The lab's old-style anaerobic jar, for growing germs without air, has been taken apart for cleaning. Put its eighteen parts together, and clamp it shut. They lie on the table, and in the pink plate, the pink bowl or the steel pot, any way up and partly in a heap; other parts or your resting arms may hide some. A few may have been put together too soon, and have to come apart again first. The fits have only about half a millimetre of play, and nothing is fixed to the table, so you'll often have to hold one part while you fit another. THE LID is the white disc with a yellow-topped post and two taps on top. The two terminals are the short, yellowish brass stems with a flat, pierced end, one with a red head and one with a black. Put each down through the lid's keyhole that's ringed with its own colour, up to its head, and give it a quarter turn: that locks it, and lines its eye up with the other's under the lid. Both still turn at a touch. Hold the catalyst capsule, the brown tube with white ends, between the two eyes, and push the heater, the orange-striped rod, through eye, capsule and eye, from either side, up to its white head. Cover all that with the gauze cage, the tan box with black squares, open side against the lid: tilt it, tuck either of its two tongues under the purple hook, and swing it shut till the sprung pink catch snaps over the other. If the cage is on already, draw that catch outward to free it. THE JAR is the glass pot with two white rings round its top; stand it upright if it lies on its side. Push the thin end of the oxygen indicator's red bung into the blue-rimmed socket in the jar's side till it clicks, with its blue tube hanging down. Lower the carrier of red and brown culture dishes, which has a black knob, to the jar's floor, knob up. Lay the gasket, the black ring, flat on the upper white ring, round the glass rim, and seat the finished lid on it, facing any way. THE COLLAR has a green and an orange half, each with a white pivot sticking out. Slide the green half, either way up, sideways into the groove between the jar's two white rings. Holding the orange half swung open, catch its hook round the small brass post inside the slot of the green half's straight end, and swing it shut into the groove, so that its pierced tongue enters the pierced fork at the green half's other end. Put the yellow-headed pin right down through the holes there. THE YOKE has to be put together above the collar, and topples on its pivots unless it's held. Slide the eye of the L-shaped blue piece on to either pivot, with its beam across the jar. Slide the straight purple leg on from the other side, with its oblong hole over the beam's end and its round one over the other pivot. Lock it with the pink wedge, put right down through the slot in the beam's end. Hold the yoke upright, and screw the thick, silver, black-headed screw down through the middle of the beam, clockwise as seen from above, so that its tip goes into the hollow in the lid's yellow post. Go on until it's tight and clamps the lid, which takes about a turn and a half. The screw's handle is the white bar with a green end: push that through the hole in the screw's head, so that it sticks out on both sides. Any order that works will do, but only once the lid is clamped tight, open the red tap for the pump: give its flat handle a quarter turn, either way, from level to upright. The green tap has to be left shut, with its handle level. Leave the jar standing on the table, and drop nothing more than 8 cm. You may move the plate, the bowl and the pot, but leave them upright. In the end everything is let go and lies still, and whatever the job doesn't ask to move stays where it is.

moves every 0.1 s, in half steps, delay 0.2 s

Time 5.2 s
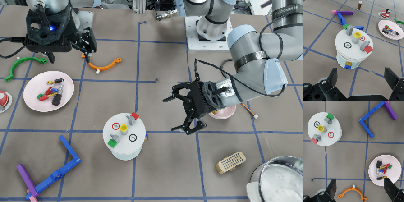C561 R453621345498600501400498494088 L518655323423564494475478594087

L484502496462516529500
L490500496470512522500
L494500498478508516500
L496500498486504510500
